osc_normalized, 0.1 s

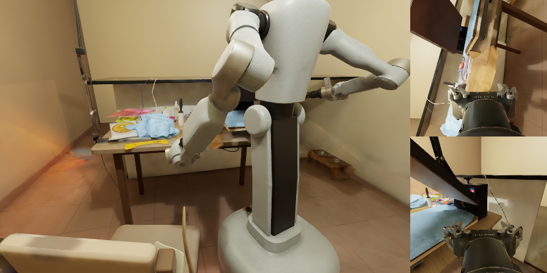R 292 -466 198, 89 36 -27, 37 -93 0, 102. L 177 328 44, 80 -55 -26, -35 -7 -93, 88. Camera -640 702 405, 83 -43 -34, -46 -89 0

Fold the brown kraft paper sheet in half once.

[0.000, 0.000, 0.000, 0.000, 0.000, 0.000, -1.00, -0.022, -0.009, -0.052, 0.102, -0.086, -0.084, -0.71]
